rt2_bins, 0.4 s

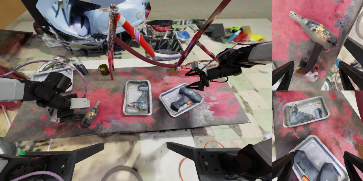R 377 -313 216, 13 69 -71, 96 -26 -7, 89. L 223 323 164, -1 3 -100, -96 -27 0, 79. Camera 103 -2 641, 44 -1 -90, -2 -100 1

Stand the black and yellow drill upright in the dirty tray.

0 128 128 128 128 128 128 0 120 160 101 132 129 99 32
